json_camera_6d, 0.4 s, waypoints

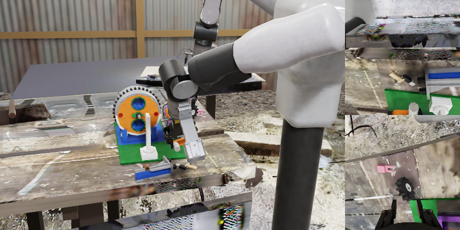R 74 -60 1394, -15 82 56, -4 56 -83, 36. L 23 73 1085, 3 59 81, -97 22 -12, 46. Camera 531, 0 -93 -36
{"right": {"position": [0.074, -0.060, 1.394], "rotation": [0.988, 0.144, 0.052, -0.038, 0.560, -0.828], "gripper": 0.036}, "left": {"position": [0.023, 0.073, 1.085], "rotation": [0.251, 0.779, -0.574, -0.967, 0.222, -0.122], "gripper": 0.046}}

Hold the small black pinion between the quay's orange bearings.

{"right": {"position": [0.072, -0.067, 1.403], "rotation": [0.926, -0.111, 0.362, 0.374, 0.415, -0.829], "gripper": 0.027}, "left": {"position": [0.023, 0.073, 1.085], "rotation": [0.253, 0.779, -0.574, -0.967, 0.222, -0.124], "gripper": 0.000}}
